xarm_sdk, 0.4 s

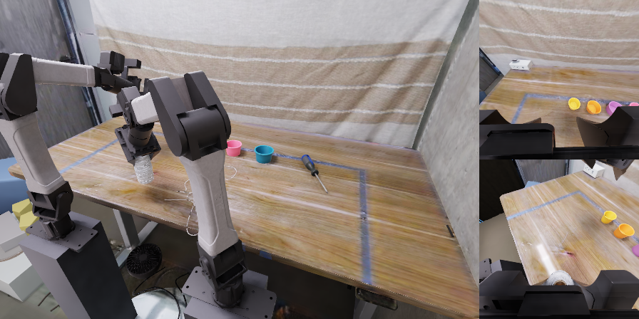R 235 141 113, 36 60 -72, 86 -52 0, 46. L 462 299 193, 86 10 -49, 11 -99 1, 74. Camera -293 -387 539, 80 30 -53, 35 -94 0
right.set_servo_cartesian([235.3, 140.6, 113.5, 179.9, -44.3, 58.8])
right.set_gripper_position(524)
left.set_servo_cartesian([462.3, 299.5, 192.6, 179.3, -60.5, 7.1])
left.set_gripper_position(850)

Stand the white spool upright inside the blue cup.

right.set_servo_cartesian([254.4, 118.1, 200.2, 179.9, -47.9, 58.4])
right.set_gripper_position(403)
left.set_servo_cartesian([462.4, 299.5, 192.6, 179.6, -60.4, 6.9])
